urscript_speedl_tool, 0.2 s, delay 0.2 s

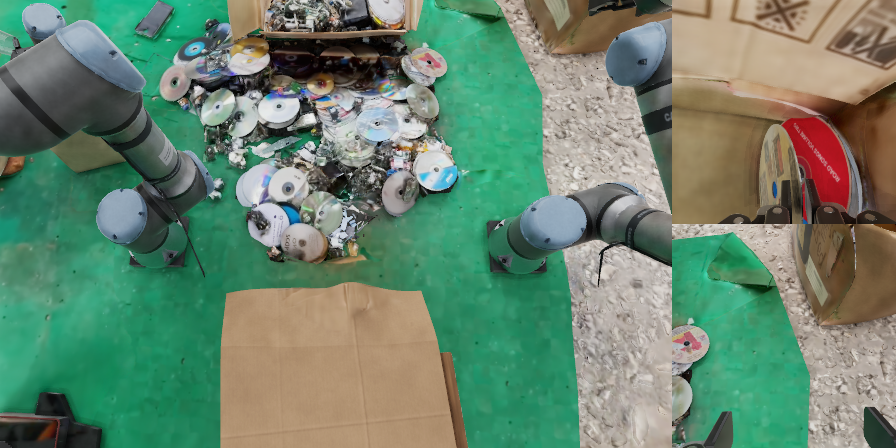R 543 688 660, 2 88 48, 100 0 -4, 88. L -724 1006 709, -36 93 12, -32 -24 92, 13. Camera 1125, -1 95 30, 100 1 0

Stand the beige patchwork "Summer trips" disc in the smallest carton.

speedl(in_tool([0.000, 0.000, 0.000, 0.00, 0.00, 0.00]), a=5) # right
rq_move(0) # right
speedl(in_tool([0.001, -0.003, 0.002, 0.00, 0.00, 0.00]), a=5) # left
rq_move(220) # left
